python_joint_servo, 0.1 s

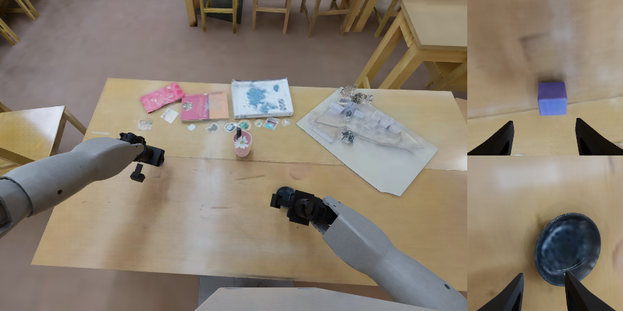R joints 7 -37 37 106 33 -43 41, 376 -144 78, 31 17 -94, 93 -25 26, 36. L joints 47 53 -87 -71 -99 -36 6, 575 378 62, 24 -7 -97, 29 96 0, 54. Torso joints -132. Base. Head 0 63. Camera 162 58 902, 45 1 -89, 0 -100 -1
right.servo_j([0.130, -0.644, 0.642, 1.849, 0.579, -0.757, 0.722])
right.gripper.move(0.036)
left.servo_j([0.819, 0.933, -1.518, -1.247, -1.724, -0.637, 0.110])
left.gripper.move(0.054)
torso.move(-0.132)
base.move(0.000, 0.000, 0.000)
head.move(0.000, 1.098)

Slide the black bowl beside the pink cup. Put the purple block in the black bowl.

right.servo_j([0.093, -0.622, 0.714, 1.817, 0.652, -0.861, 0.759])
left.servo_j([0.818, 0.911, -1.518, -1.201, -1.722, -0.632, 0.099])
left.gripper.move(0.055)
